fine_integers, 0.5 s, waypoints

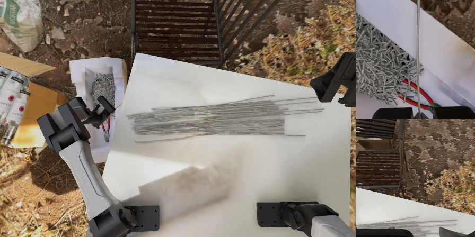R 338 -245 243, 76 2 -65, 3 -100 1, 73. L 367 471 -387, 25 -23 -94, -74 -68 -3, 2. Camera 175 129 642, 20 -6 -98, -1 -100 6
33750,-24462,24305,-28526,-504,-13104,7273,36741,47121,-38694,27311,-12059,5031,230

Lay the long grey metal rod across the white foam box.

33749,-24463,24300,-28535,-506,-13087,7273,38319,47988,-37712,27616,-12037,5430,0
